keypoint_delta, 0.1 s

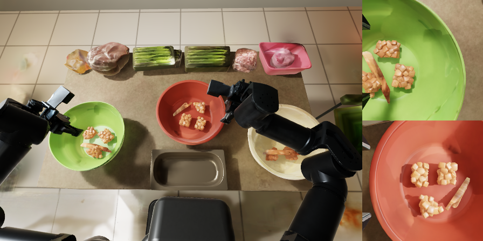R 170 761 336, -21 98 7, 28 -1 96, 79. L -456 750 274, 14 97 18, 78 0 -62, 79. Camera 947, -2 93 37, 100 2 0

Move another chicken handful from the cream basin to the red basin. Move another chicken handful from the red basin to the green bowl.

R506497498498500495501501504 L500500500503500497496501503
